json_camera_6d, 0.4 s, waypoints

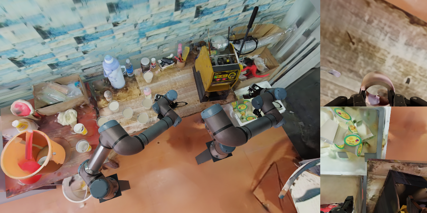R 677 -96 1427, -17 -7 98, -93 33 -14, 88. L 27 -22 1573, -19 18 97, -74 62 -26, 40. Camera 1511, 0 -38 -93
{"right": {"position": [0.677, -0.096, 1.427], "rotation": [0.313, 0.942, 0.118, -0.935, 0.328, -0.138], "gripper": 0.088}, "left": {"position": [0.027, -0.022, 1.573], "rotation": [0.645, 0.764, -0.017, -0.741, 0.620, -0.258], "gripper": 0.040}}

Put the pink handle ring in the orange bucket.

{"right": {"position": [0.677, -0.096, 1.427], "rotation": [0.313, 0.942, 0.118, -0.935, 0.328, -0.139], "gripper": 0.088}, "left": {"position": [-0.046, 0.001, 1.443], "rotation": [0.739, 0.673, 0.006, -0.638, 0.703, -0.313], "gripper": 0.020}}
